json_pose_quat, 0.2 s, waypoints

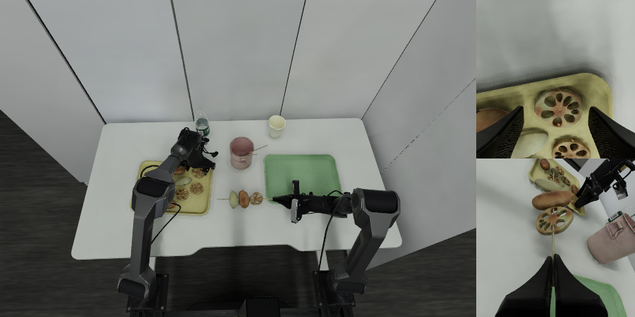R 294 -135 66, 31 87 -40, 81 -2 59, 1. L 441 170 26, -1 0 -100, -30 -95 0, 70. Camera -96 30 1034, 50 -2 -86, -2 -100 2
{"right": {"position": [0.294, -0.135, 0.066], "rotation": [0.144, -0.476, -0.686, -0.531], "gripper": 0.001}, "left": {"position": [0.441, 0.170, 0.026], "rotation": [0.000, 0.989, -0.150, -0.005], "gripper": 0.070}}

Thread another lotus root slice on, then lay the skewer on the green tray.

{"right": {"position": [0.293, -0.135, 0.066], "rotation": [0.142, -0.475, -0.687, -0.531], "gripper": 0.000}, "left": {"position": [0.443, 0.168, 0.016], "rotation": [-0.004, 0.988, -0.155, -0.009], "gripper": 0.069}}
